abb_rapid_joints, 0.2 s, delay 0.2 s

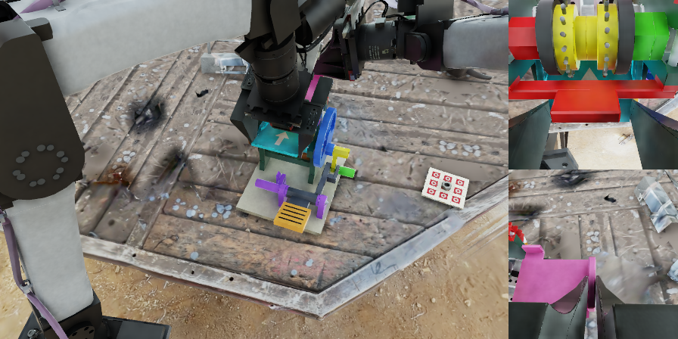R joints 20 120 89 5 -53 -21, 469 7 165, 23 94 -26, 97 -24 0, 7. L joints -40 110 101 -67 -7 -26, 300 54 143, 25 -6 -97, -23 -97 0, 76. Camera -82 1 558, 61 15 -78, 15 -99 -8
T_ROB_R: MoveAbsJ [19.7,119.6,89.1,4.6,-53.3,-21.3], vmax, fine, tool0;
T_ROB_R: g_MoveTo 6.8;
T_ROB_L: MoveAbsJ [-39.9,109.9,100.8,-67.4,-6.6,-25.8], vmax, fine, tool0;
T_ROB_L: g_MoveTo 75.6;

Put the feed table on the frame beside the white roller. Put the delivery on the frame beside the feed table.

T_ROB_R: g_MoveTo 0.0;
T_ROB_L: MoveAbsJ [-40.7,107.2,96.2,-63.7,-8.2,-26.6], vmax, fine, tool0;
T_ROB_L: g_MoveTo 34.8;
